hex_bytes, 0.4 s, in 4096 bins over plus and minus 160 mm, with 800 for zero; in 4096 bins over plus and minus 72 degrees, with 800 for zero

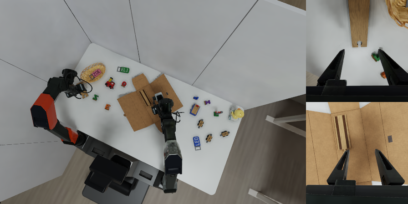R 33 1003 210, -22 75 63, 94 0 33, 51. L -472 1036 278, 1 100 8, 91 -5 42, 66. Camera 1103, 0 98 20, 100 0 0

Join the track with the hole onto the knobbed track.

7FF7F880480080080071F84F7F98B98337AD7C4481
